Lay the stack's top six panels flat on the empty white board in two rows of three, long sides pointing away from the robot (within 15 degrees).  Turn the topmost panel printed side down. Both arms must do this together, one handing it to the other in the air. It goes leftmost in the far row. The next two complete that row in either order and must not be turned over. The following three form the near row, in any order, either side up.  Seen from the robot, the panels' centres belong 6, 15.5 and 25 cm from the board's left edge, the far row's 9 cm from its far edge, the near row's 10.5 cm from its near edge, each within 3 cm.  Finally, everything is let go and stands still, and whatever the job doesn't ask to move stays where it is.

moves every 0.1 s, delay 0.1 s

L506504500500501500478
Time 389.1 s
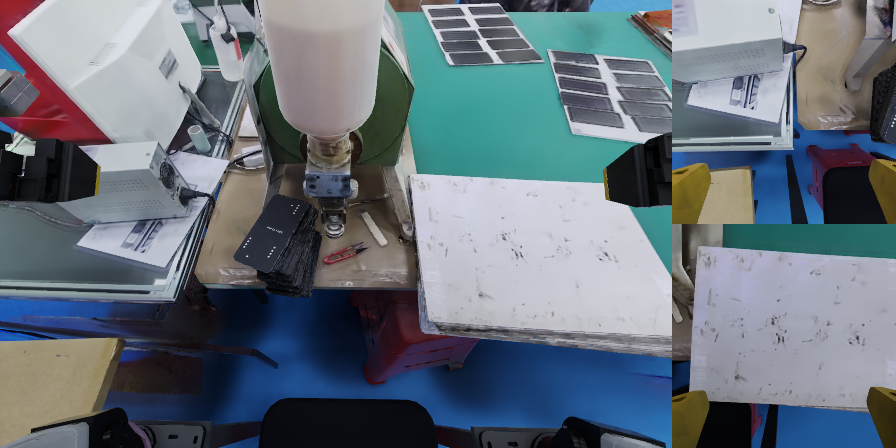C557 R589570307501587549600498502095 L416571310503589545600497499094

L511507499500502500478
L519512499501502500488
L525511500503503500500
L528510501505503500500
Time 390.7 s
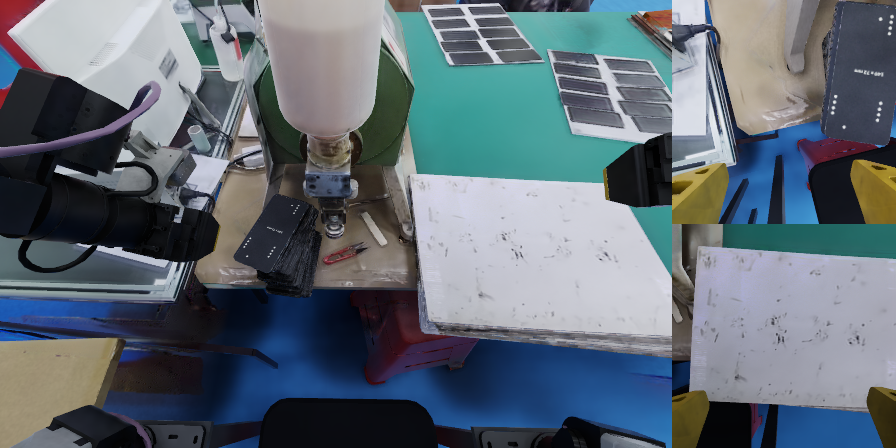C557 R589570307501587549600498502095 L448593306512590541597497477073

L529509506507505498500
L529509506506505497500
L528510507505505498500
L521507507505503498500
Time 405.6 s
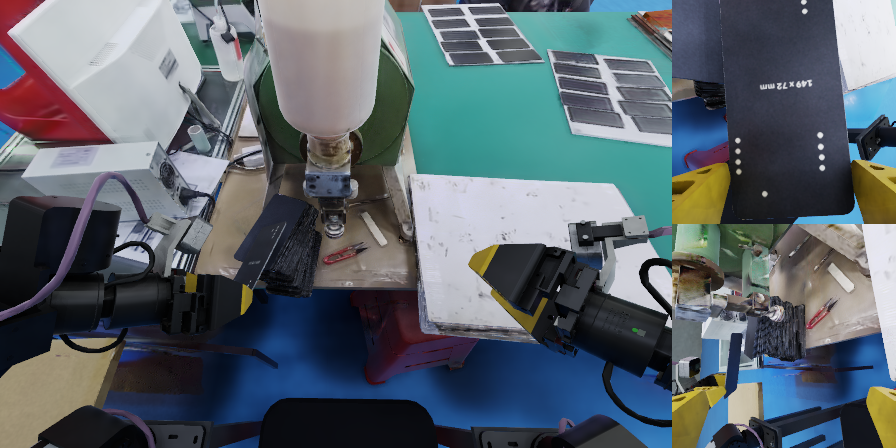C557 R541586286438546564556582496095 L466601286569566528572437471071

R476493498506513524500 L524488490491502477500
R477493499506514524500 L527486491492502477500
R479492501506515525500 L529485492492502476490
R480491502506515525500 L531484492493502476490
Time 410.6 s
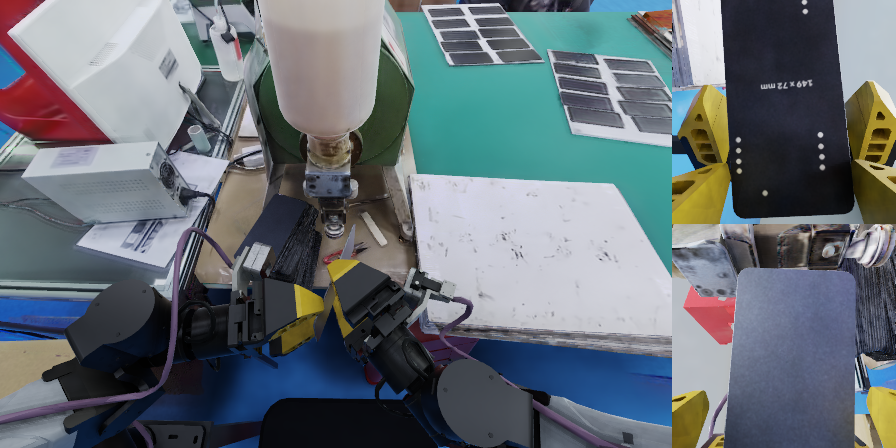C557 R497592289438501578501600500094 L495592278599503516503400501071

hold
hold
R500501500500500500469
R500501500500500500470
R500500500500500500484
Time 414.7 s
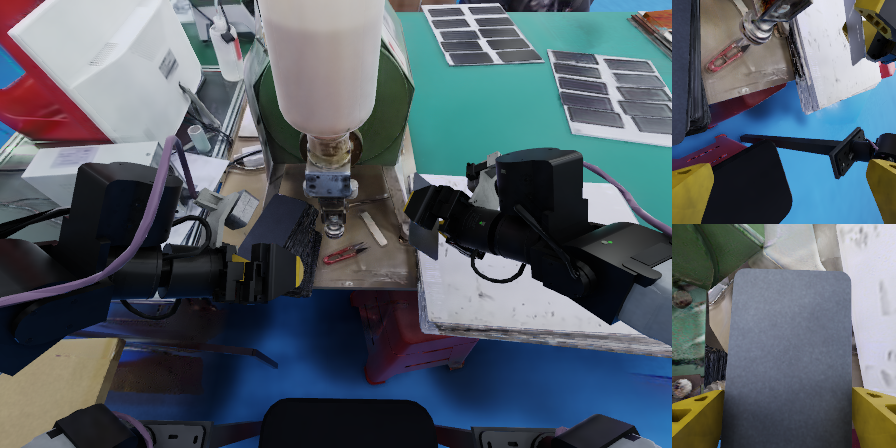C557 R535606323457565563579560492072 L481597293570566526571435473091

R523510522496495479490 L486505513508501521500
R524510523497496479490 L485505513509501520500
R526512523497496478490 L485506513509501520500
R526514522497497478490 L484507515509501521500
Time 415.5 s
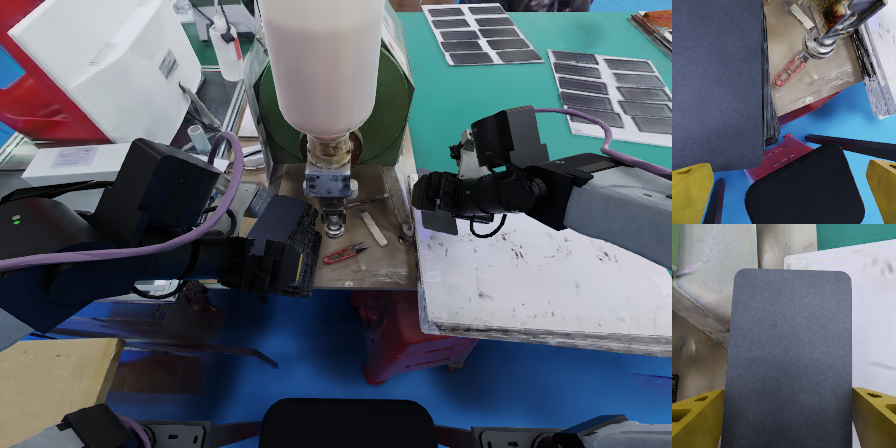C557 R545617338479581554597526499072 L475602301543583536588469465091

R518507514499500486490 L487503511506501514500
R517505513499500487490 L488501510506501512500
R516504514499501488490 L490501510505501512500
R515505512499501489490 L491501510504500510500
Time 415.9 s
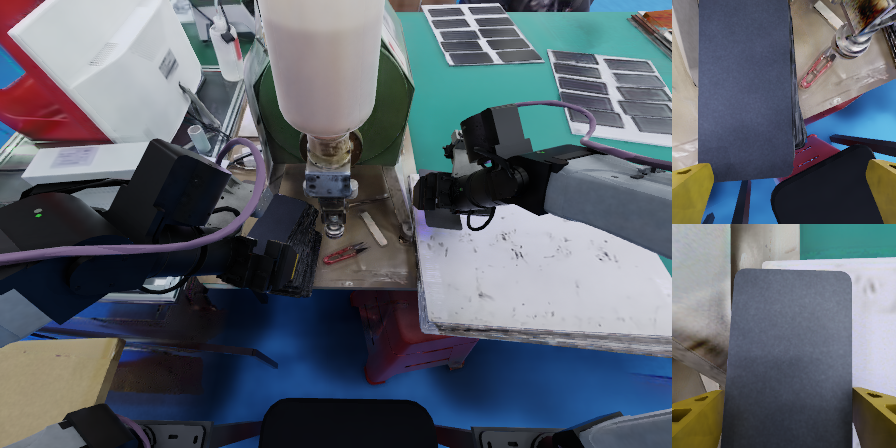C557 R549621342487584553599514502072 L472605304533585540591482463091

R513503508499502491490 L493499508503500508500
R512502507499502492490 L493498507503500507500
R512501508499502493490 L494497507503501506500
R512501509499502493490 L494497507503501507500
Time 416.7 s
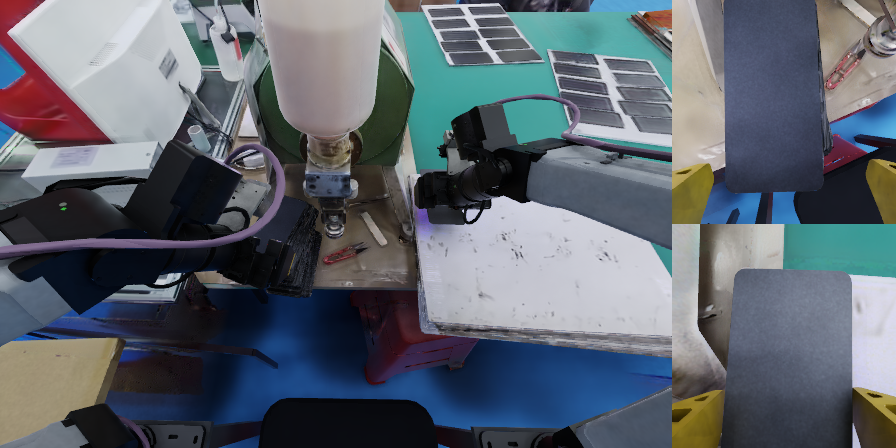C557 R552625346495586551600503505072 L469607307523587543592494462091

R508497502500503497490 L498496503
R508497502500503497490 L499496503
R507497502500503497490 L499496502
R506498502500503498490 L499496502
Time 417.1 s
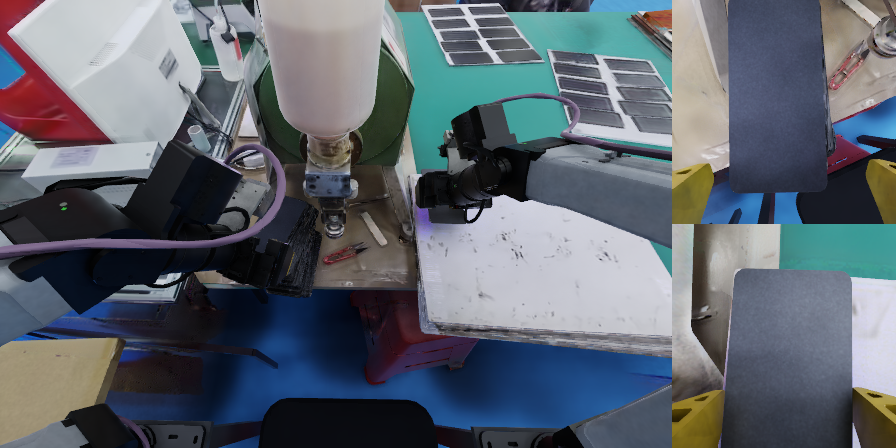C557 R553625347497586551600501504072 L468607307522587544593495462091

R504498501 L499496502
R503501500 L499497502
R501502499
hold
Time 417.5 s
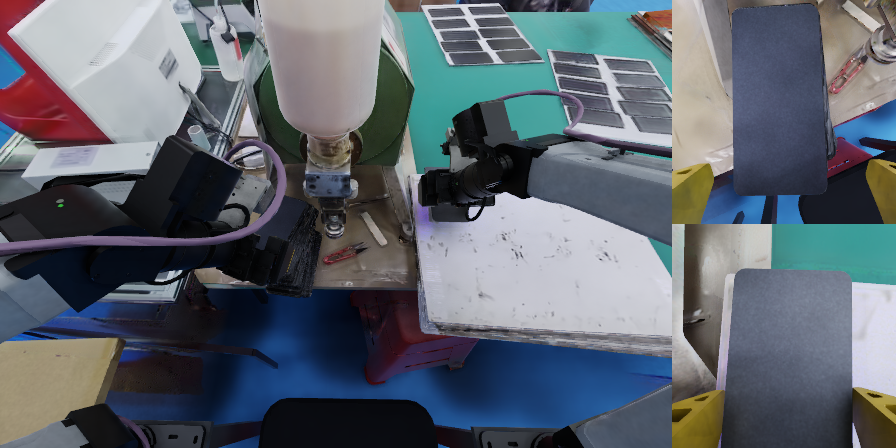C557 R554624347500586552600499503072 L469606308522586545592497462091

L499501498
hold
hold
hold
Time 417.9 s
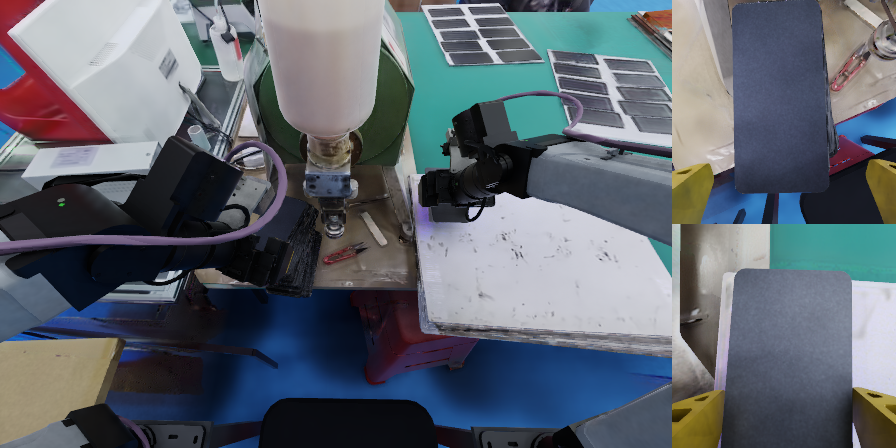C557 R554624347500586551600499502072 L468606308521587545592497462091

hold
R499503500 L499506502
R499506500 L497512505
R499506500 L497512504
R499511500 L498516503
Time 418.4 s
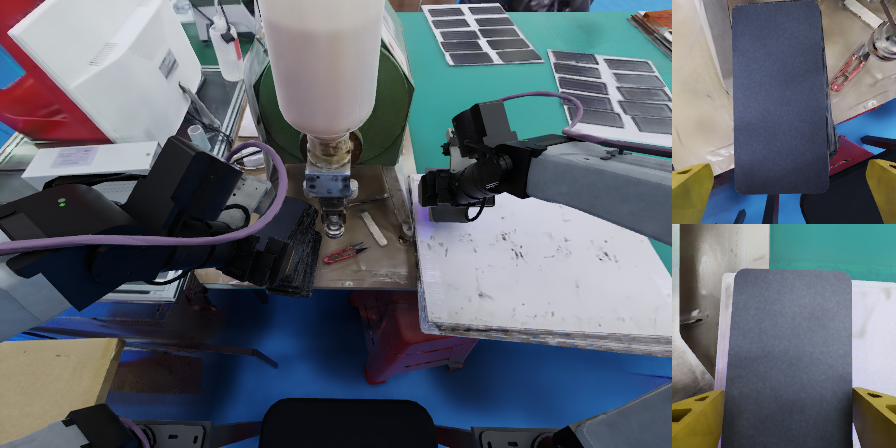C557 R554625347500586551600499502072 L468606308521587545592497461091

R500515499 L498517501
R500514498 L498515501
R500515497 L498512501
R500513499 L499511502
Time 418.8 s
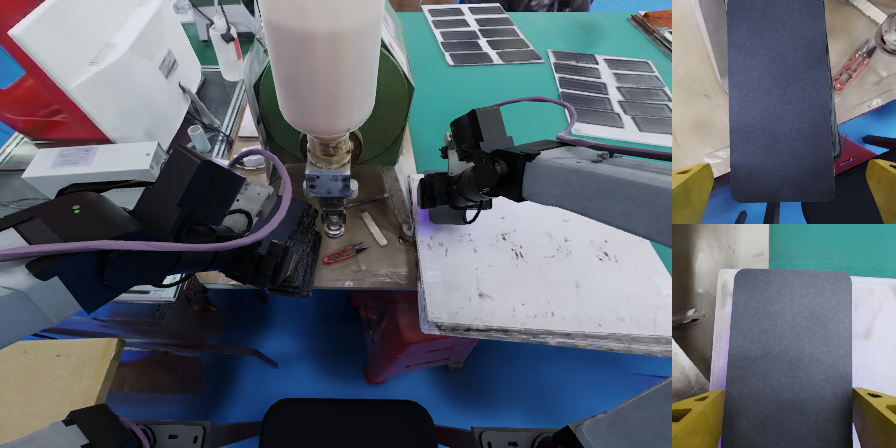C557 R554627347500586551600499502072 L468609308521587545592498461091

R500514499 L498511501
R500512498 L498511501
R500512498 L497511500
R500512498 L498510500
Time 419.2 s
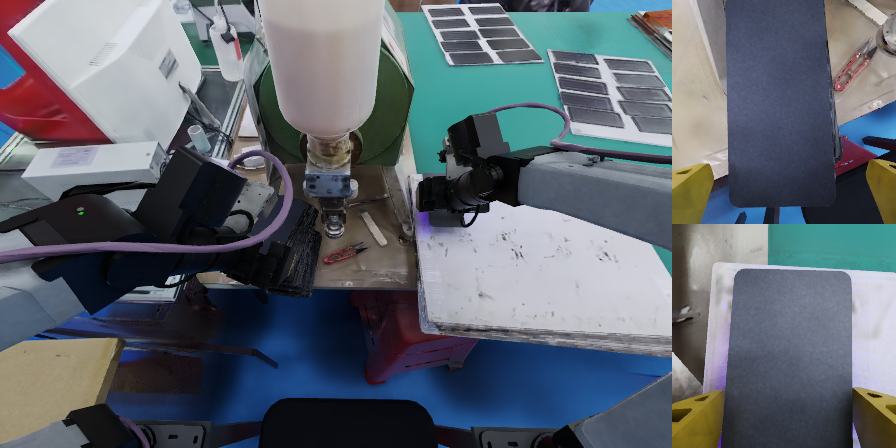C557 R554629348500586552600499502072 L469609309521587545592498461091

R500511498 L497511500
R500511497 L497511500
R500509497 L497510500
R500507498 L497509500
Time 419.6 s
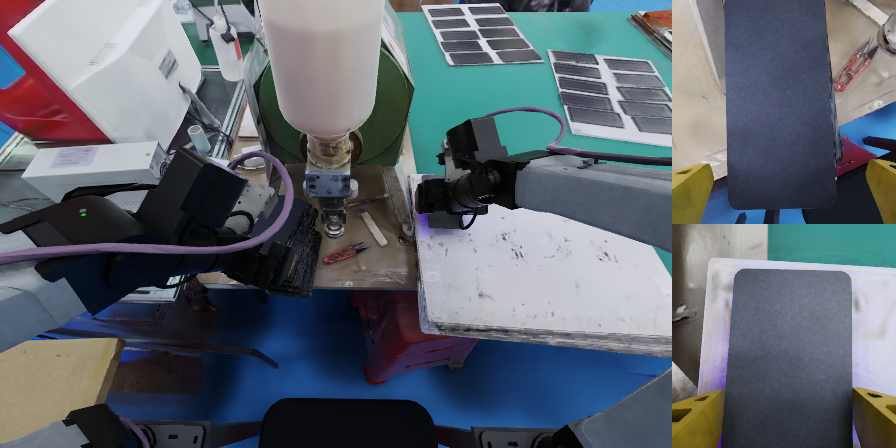C557 R554631348500586552600499502072 L469610309522586545592498461091

R500506497 L497509500
R500506497 L497509500
R500506497 L498508500
R500505497 L500504500
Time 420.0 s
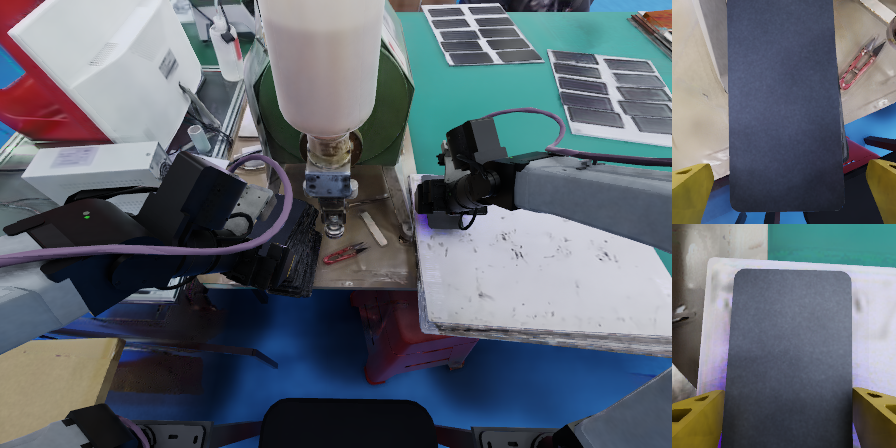C557 R554632348500585552600499502072 L468611309521587545592498462091

R500503498
hold
hold
hold
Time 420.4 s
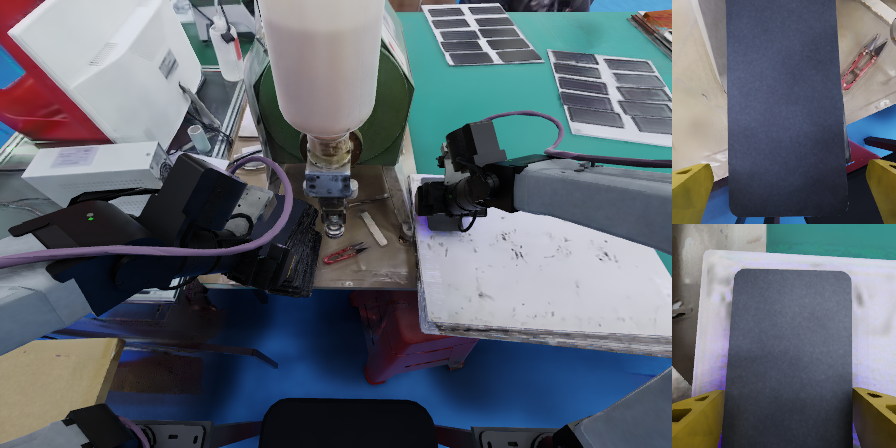C557 R554632347500586552600499502072 L468612309521587545592497462091

hold
R500501500500499500520 L500500499500499500486
R500501500500499500520 L500500499500499500486
R499501499499499500515 L500500499500499500492
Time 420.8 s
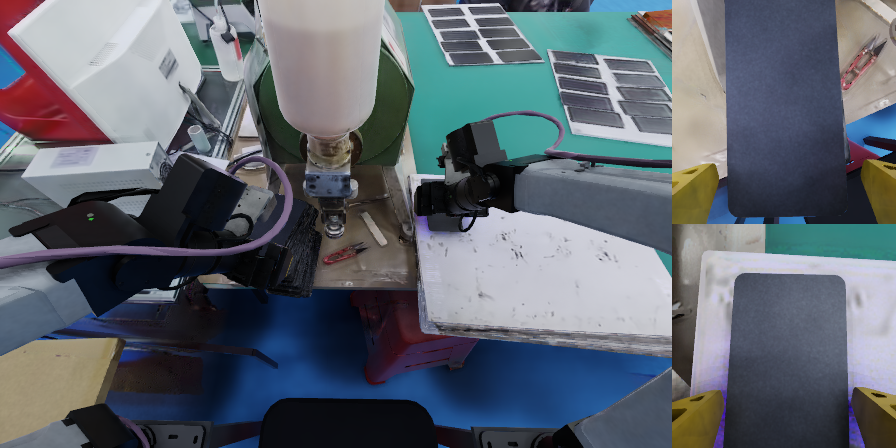C557 R554632347500585552600499501083 L468612309521587545592497461081

R498501498
R498502498
R498501498
R499501498
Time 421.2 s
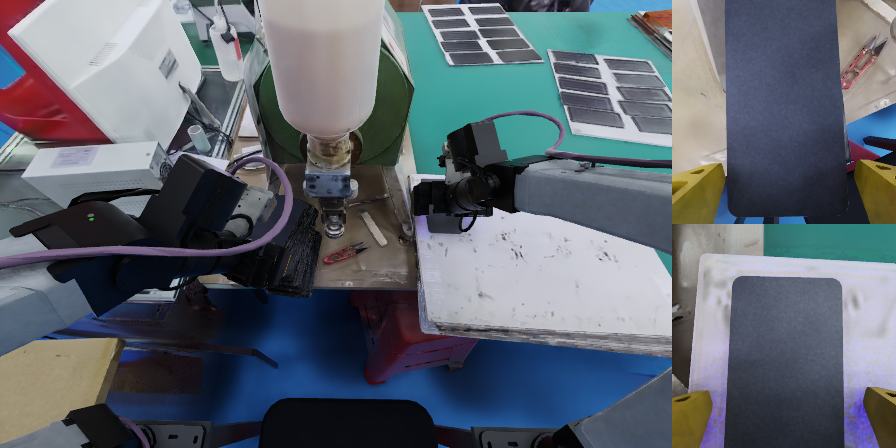C557 R555632348500585552600499501090 L468612309521587545592497462077

R499501498
hold
R499501498
hold
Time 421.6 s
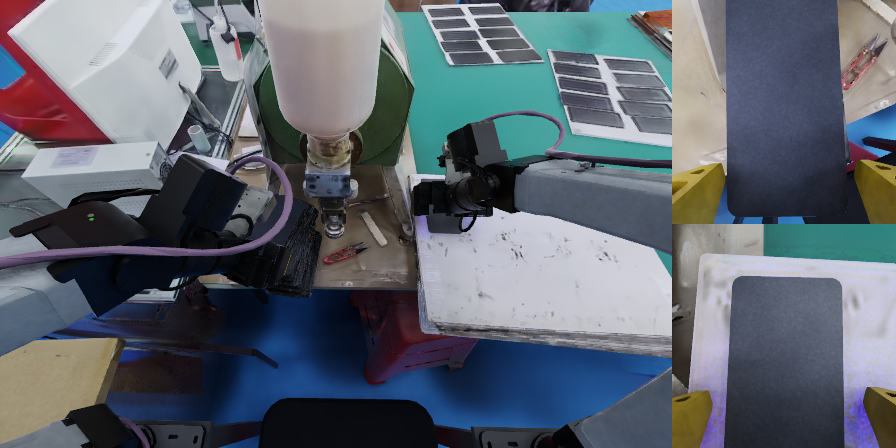C557 R555632348500585552600499501090 L468612309521587545593497462077

hold
hold
L499499500500500501487
L499499500500500501487
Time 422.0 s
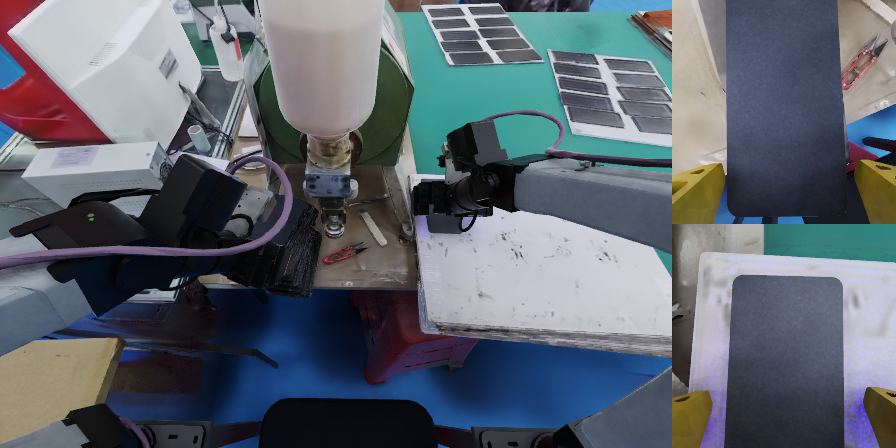C557 R555632347500586552600499501091 L468612309521587545593497462074

L499500500500500500493
L499499500500500500494
L499499500500500500494
L500499500500500500494
L500499500500500500504
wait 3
R500495501501500500500 L500498500
R500490502503500501500 L500496500501500500500
R499479494503498501500 L500491499502500499500
R499468487503496501500 L499487499504500498500
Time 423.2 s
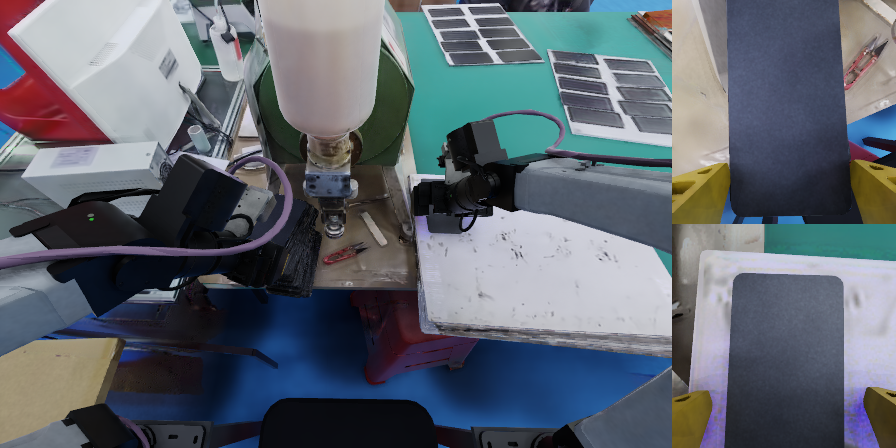C557 R554632347500586551600499502091 L468612309521587545593497462070

R497458477504490501500 L498482496504501498500
R496450474506486502500 L497479494504502498500
R495450475507485502500 L496481492502502499500
R493454474506483502500 L495482487502504499500
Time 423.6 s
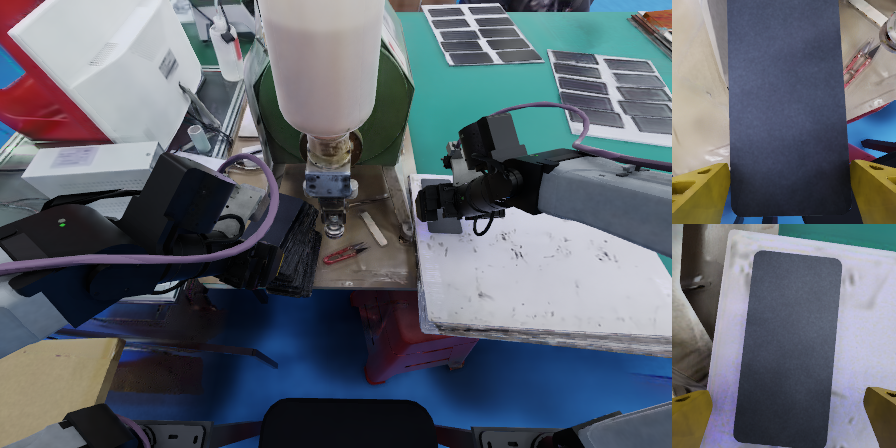C557 R554624339495587549599499512091 L466608307522585547593496462070

R492459471505480502500 L495482482502506499500
R493467473505482502500 L496484483502507499500
R491469473505482502500 L496487478501509499500
R489471474505481503500 L495492474500510500500
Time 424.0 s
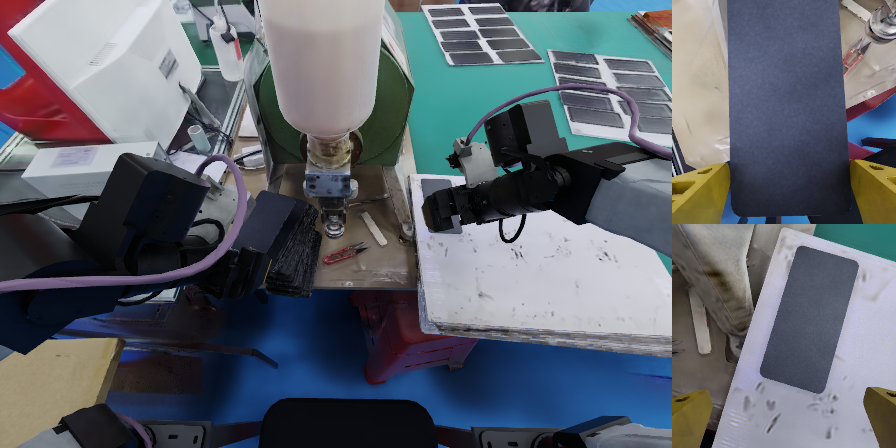C557 R552614330484586548595501530091 L463603302524584549591497460070

R486473473505479503500 L495493468500513500500
R484474472506477503500 L496495464499515500500
R482476471506476503500 L504499465499520500500
R481479470506475503500 L511503467499524500500
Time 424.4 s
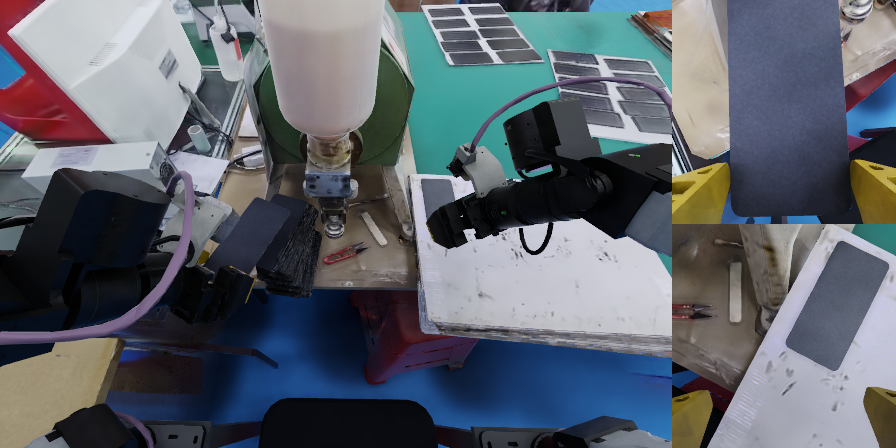C557 R549609321474586543588502548091 L461599294530582548587497451070

R477481470506474504500 L520508472499527501500
R475483469506473504500 L526509477500529500500
R474485470506472504500 L533509484501529500500
R474486470506472504500 L537509489502529499500
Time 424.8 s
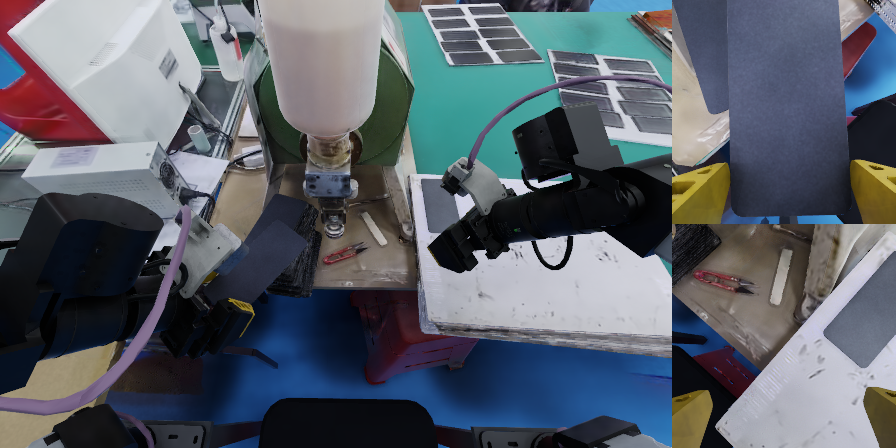C557 R544606312462586536573504568091 L465600286539583540573498432070

R473488470506472504500 L541509494502529497500
R473489470506472505500 L542508497503528496500
R473489470506472505500 L543507499504528495500
R473489470506473505500 L544506500504528495500
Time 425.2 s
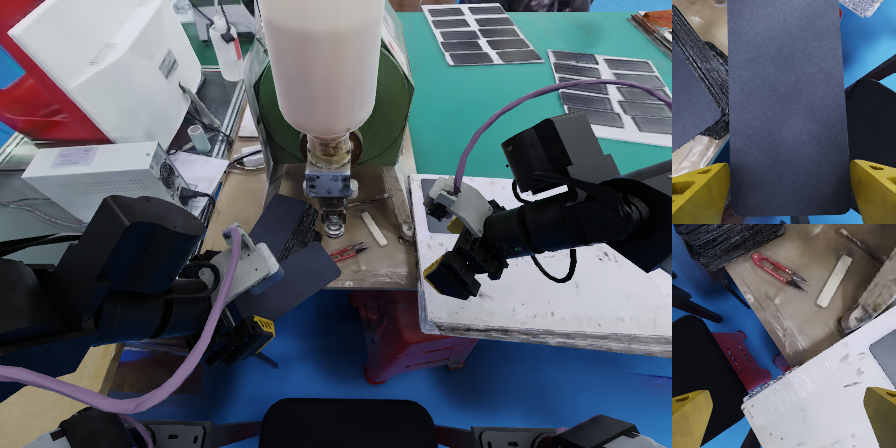C557 R538605303453585524551504586091 L474604283546584528554498416070

R473489469506473505500 L545505500504528494500
R475489471506474505500 L544502500504526493500
R482489479505481505500 L536495501505521492500
R484489482505483505500 L534491502505519492500
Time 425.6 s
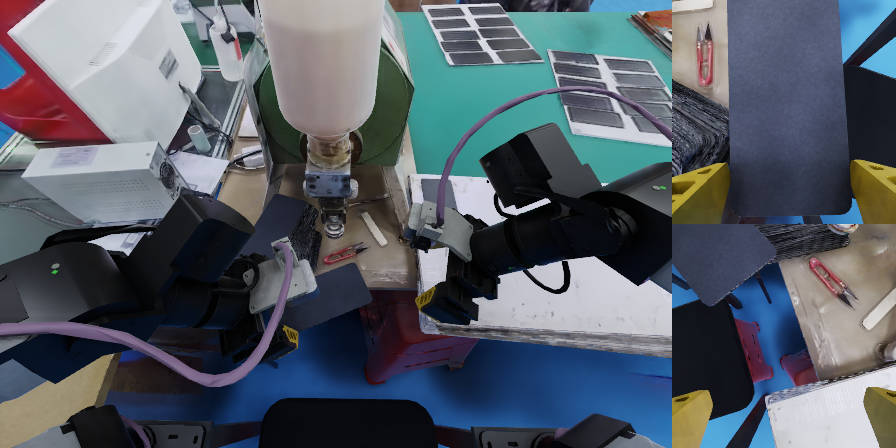C557 R531605294447584511527505596091 L483610283550585516533498406070

R485489485505485505500 L532489503505517492500
R484489485505486506500 L532491502504516493500
R485489488505488506500 L528493501503515493500
R488489492504491505500 L523492500503512493500
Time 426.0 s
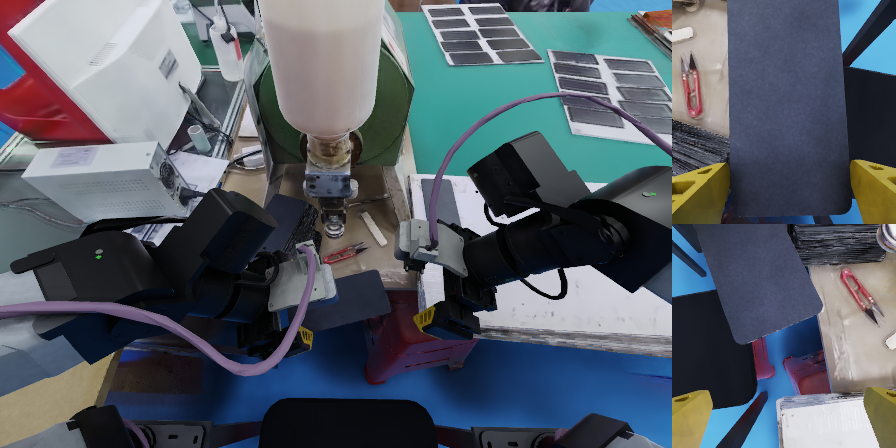C557 R528605289445584503512505599091 L489610283553584511520499402070

R489489493504492505500 L521491500503511493500
R489490494504492505500 L521491500503510493500
R488489494504492505500 L523492500502510494500
R487489494504492505500 L523493501502510494500
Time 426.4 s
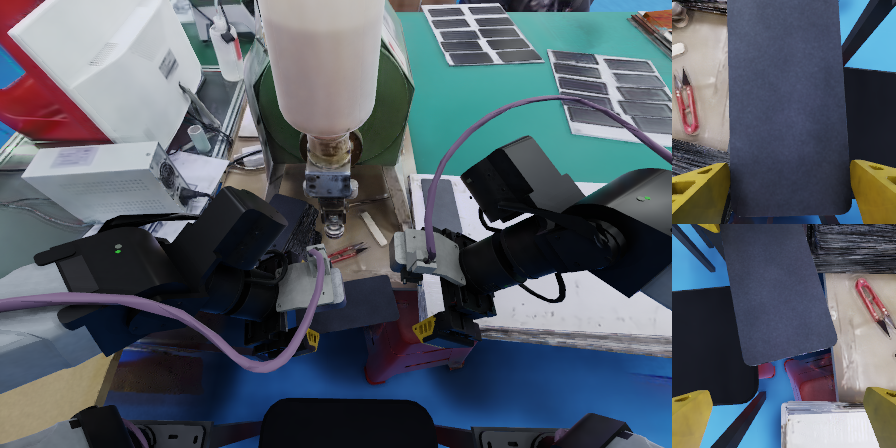C557 R526605286445583499504504600091 L492611283555583508513500401070

R488489496504493505500 L521493501502510494500
R490489499504496505500 L517492500501508494500
R492489501504498505500 L515491500501506494500
R492489502504499505500 L514491500501505494500
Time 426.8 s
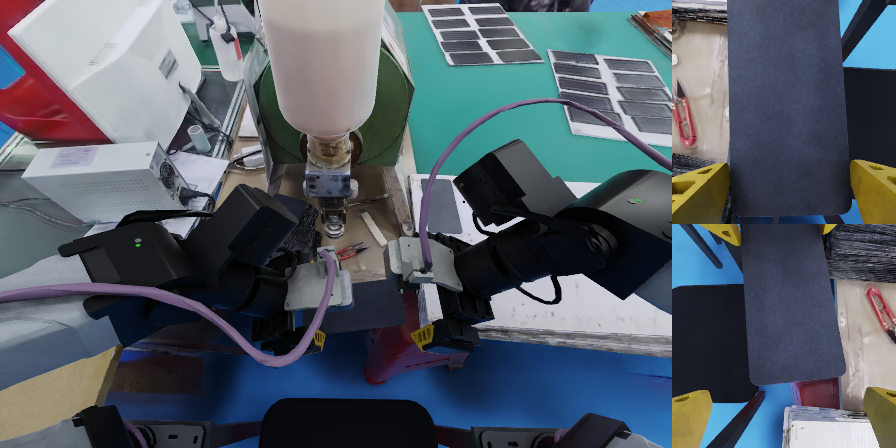C557 R525605284444583496499504600091 L494611283555583505508501400070

R493489502503499505500 L513492500501504495500
R493489502503499505500 L513492500501504495500
R493489502504499505500 L511493500501504495500
R495491502504499504500 L507495500500503497500
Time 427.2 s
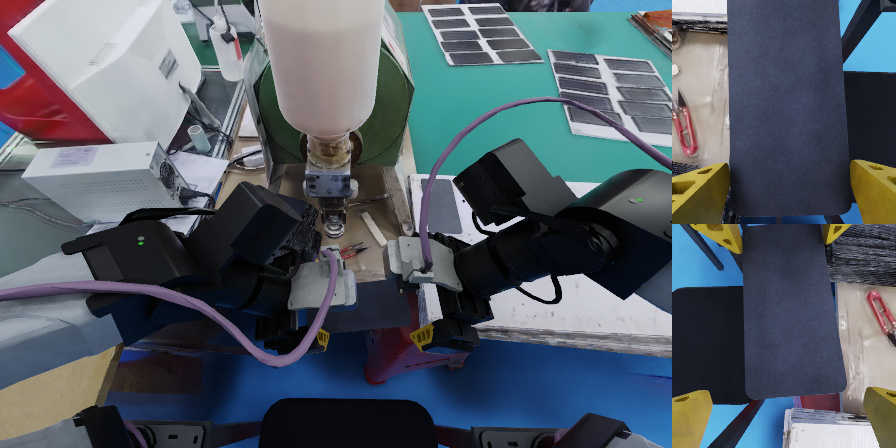C557 R524605284443582495498504600091 L496610283558582504506501400070

R497493502503500503500 L504497500
R499495501
R500497501
L498502499
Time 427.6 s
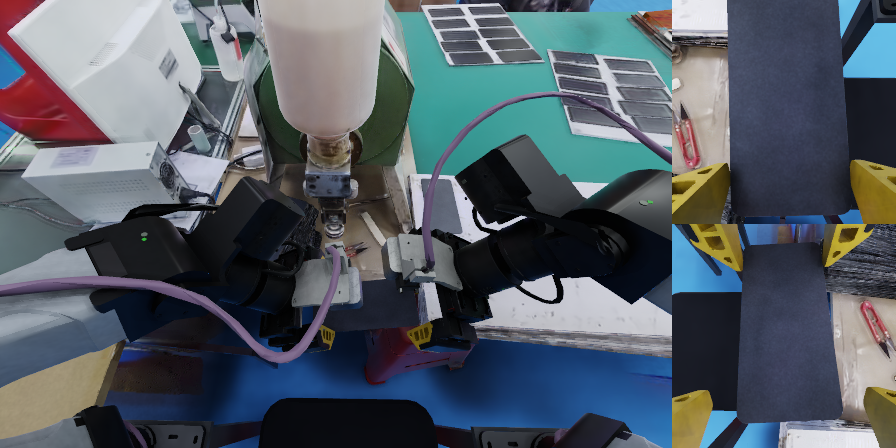C557 R523603284441581497497501600091 L498609284560580503504501400070

L498502499
L498502499
L498502499
L498502499
L498502499
L498502499
L498502499
L498501499
L498501499
L499502499
L499501499
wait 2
R498504500
R497508500
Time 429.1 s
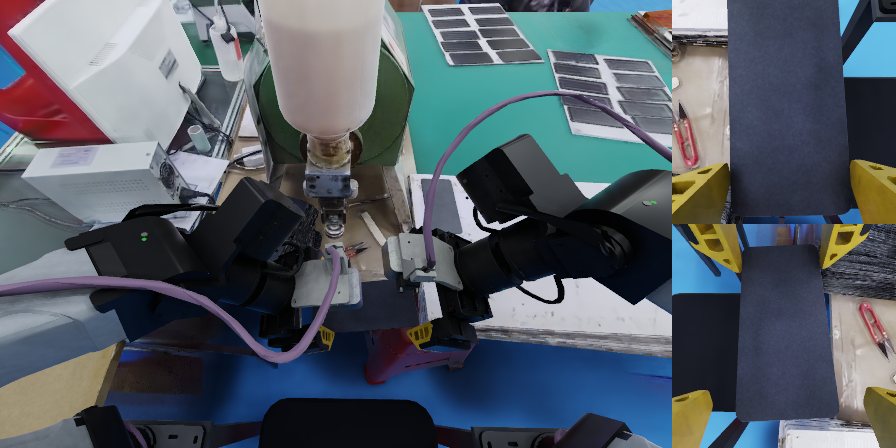C557 R523603284441580498497501600091 L497609283560580503504501400070

R496510500
R496513499
R497516497
R497517497
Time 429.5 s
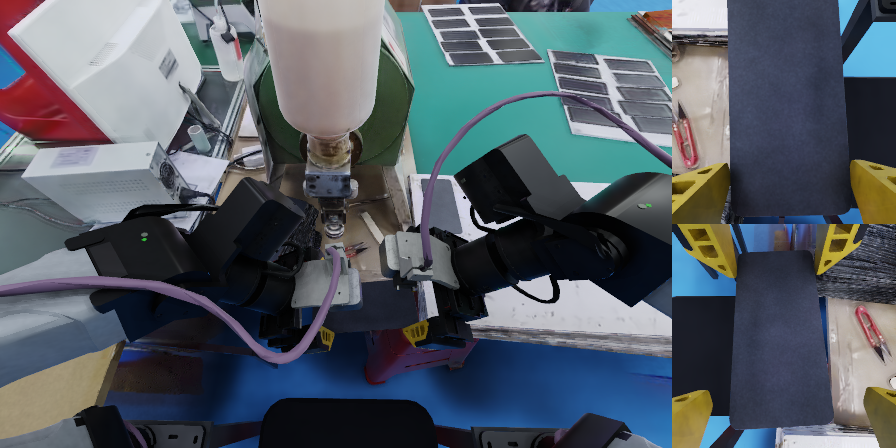C557 R522603285439580499498500600091 L497609283559580503503501400070

R497518497
R498515498
R499513498
R500511499
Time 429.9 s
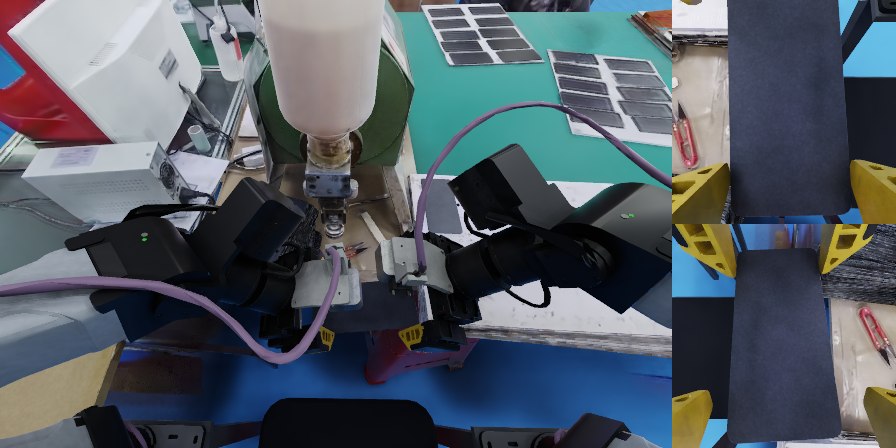C557 R521605285439579499498500600091 L497609283559580503503501400070

R501511498499500497500
R501512498498500497500
R502512498498499497500
R502511498499500497500
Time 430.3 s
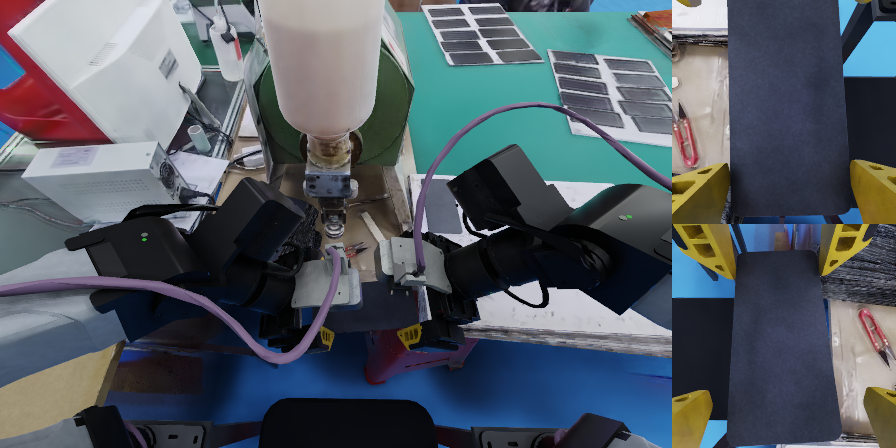C557 R521605285439579499498500600091 L497609283559580503504501400070

R502508499
R501505500
R500502501
hold
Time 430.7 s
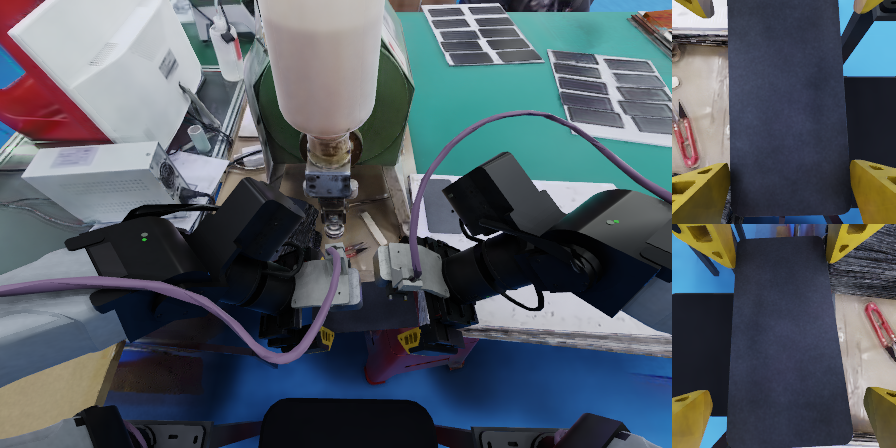C557 R521607284441580498497501600091 L497609283559580503504501400070

hold
hold
hold
R500500500499500500473
R500500500499500500473
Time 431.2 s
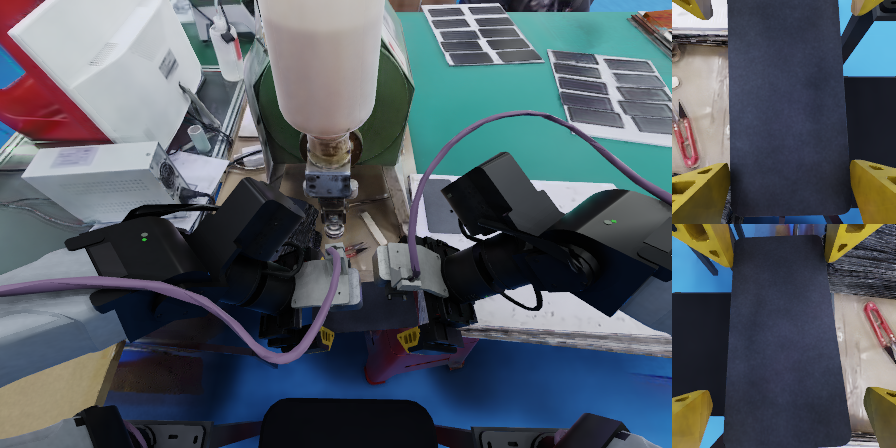C557 R521608284441581498497500600085 L497609283559580503504501400070

R500500500499500500485
R501499500500500500493
R500499500500500500493
R500499500500500500493
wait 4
L500500500500500499521
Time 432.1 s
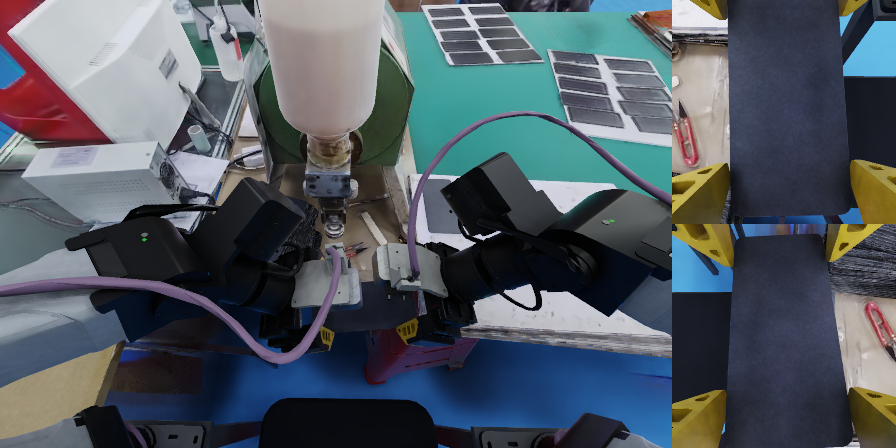C557 R521608284441581498497501600071 L497609283559581503504501400070

L500500500500500499521
L500500500500500499514
hold
L501498501
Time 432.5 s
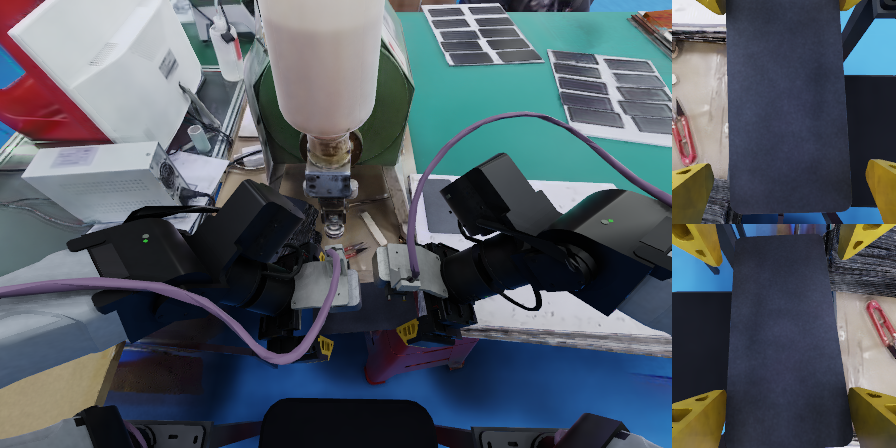C557 R521608284441581497497501600071 L497610283559581503504501400091

L501498501
R506497501 L497497501
R513496501 L492495501
R522497505501505501490 L486494501500498500500
R528497510502509502490 L480494503499495501500
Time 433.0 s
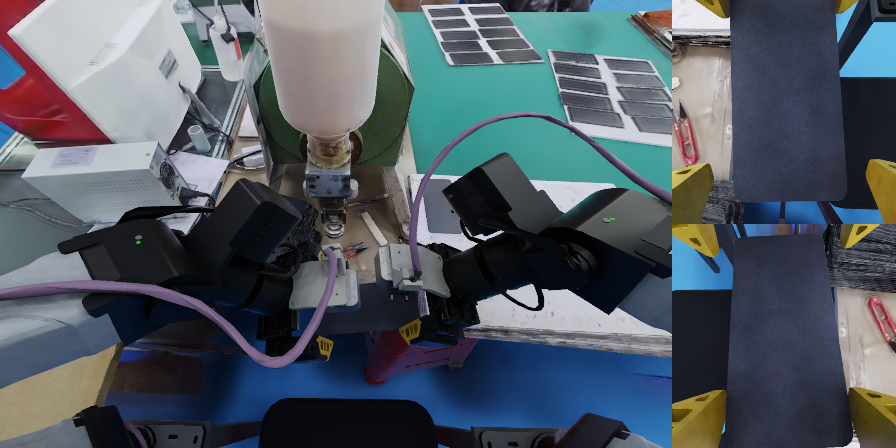C557 R523608285442582498499502600071 L497608283560580504504502400091

R528500513502515503504 L476497505498491502500
R526505514501518502500 L475500508497487503500
R522508517501521502490 L476502509496484504500
R520508522502524502490 L478503512495482504500
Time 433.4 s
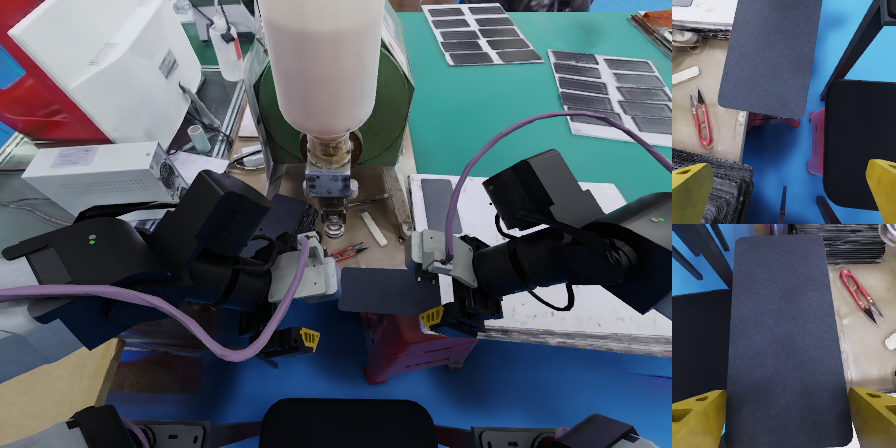C557 R531609289442581508514501599071 L491605285561579509512502401091

R520507525504526502504 L478504514495480505500
R520506527505527502500 L478504514495479505500
R520506528505528502500 L477504514496479505500
R521505530505528502490 L477504515496478505500
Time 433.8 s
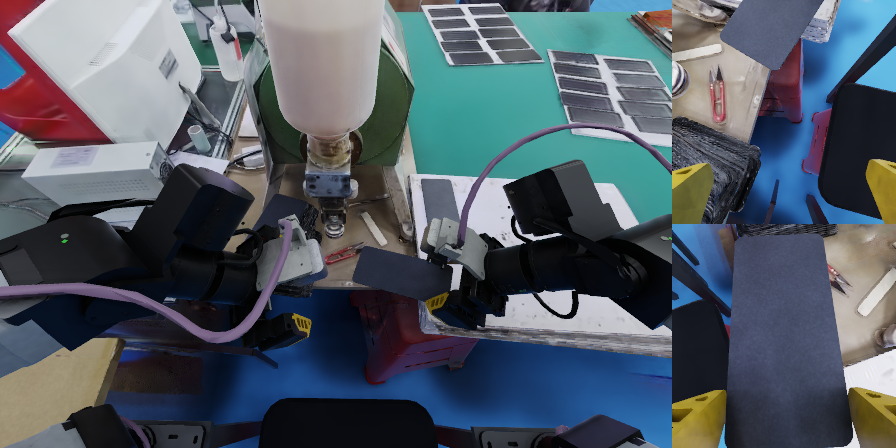C557 R537612294445581522538501593071 L487604289558580517528499404091

R522505531505529502490 L477504516496478505500
R523505531505529502504 L478505516496478505500
R524505530506529502500 L478505516496478505500
R525504531506529502500 L478503515497478504500
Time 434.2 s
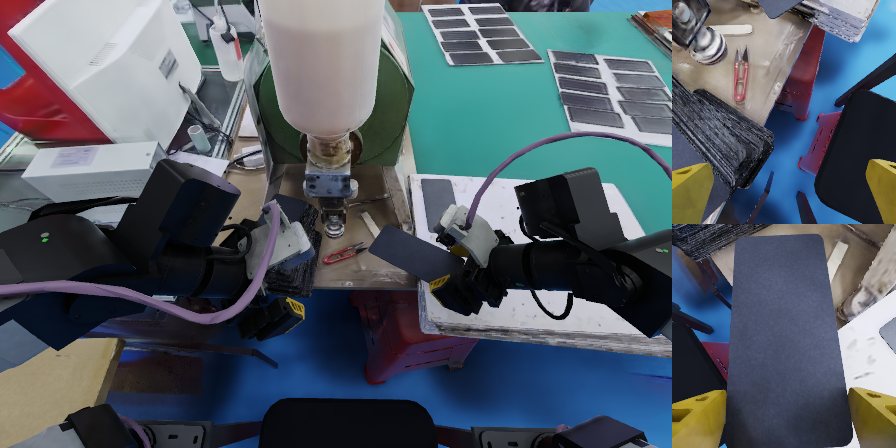C557 R543615302452580536561500579071 L482604293553581525546497411091

R527503531507530502490 L478502516497478504500
R528502532507530502490 L478502516497478504500
R529504531507530502504 L478502517497478505500
R530505531506530501500 L478501517497478504500
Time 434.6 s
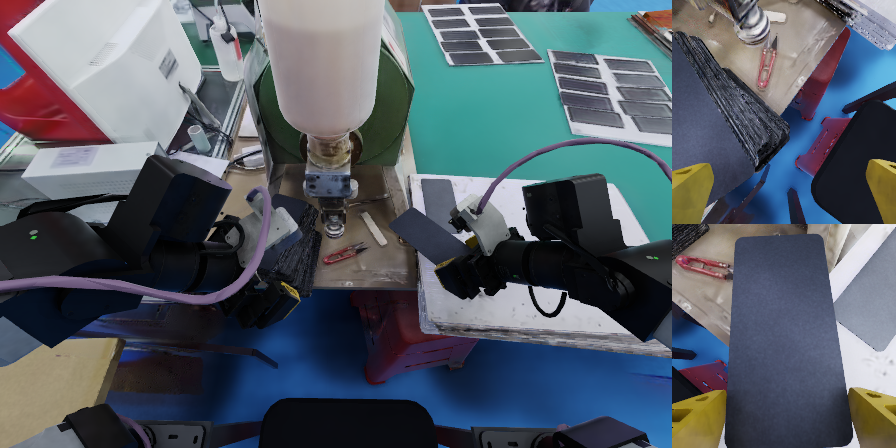C557 R549617309464579549580499560071 L478604297547583532561496421091

R531507531506530501500 L479500518498477504500
R532507531506530501490 L480499519498477504500
R533507531506530501490 L481498519498477504500
R532505529506529501504 L482497520498478504500
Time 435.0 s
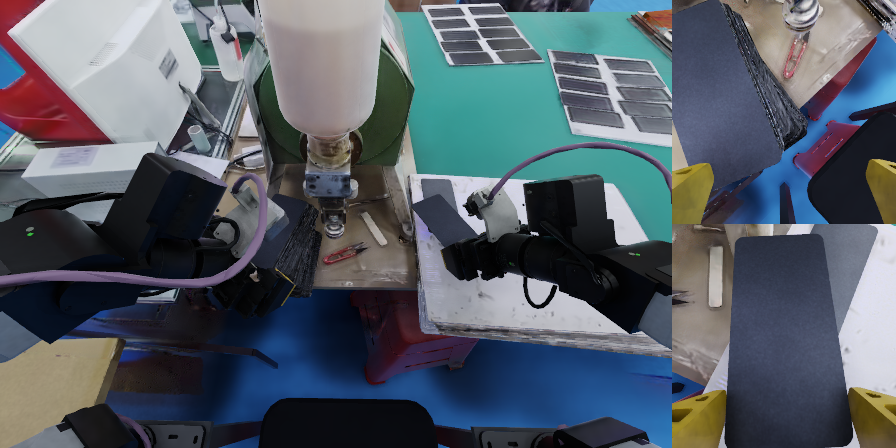C557 R556620316478578558593499537071 L473605300539584538575495434091

R526502523506523500500 L485498517499483504500
R523500521507520500500 L487499516499484504500
R521499519507518500490 L488500514499486504500
R521499519506517500490 L489499515499486504500
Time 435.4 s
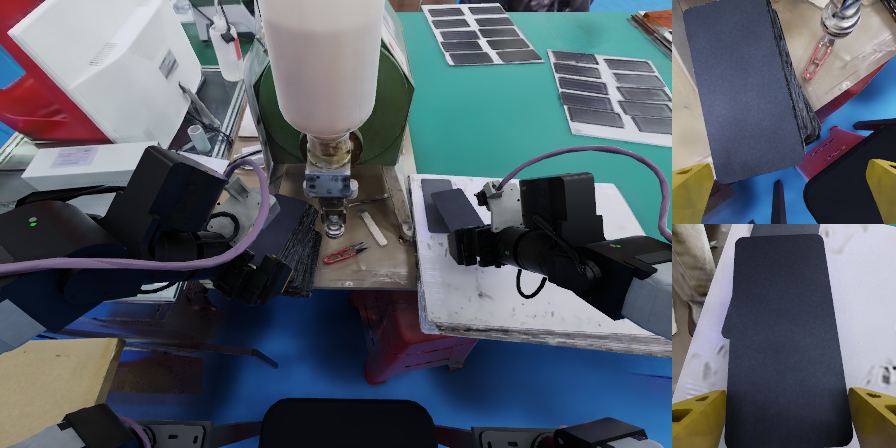C557 R562623322490577562598499517071 L470605303532585541584494446091

R520499517506516500504 L490499514500488503500
R516497515506513500500 L491498512500490503500
R514494515506511500500 L492499512500491503500
R514494515506510500490 L494500512500491503500
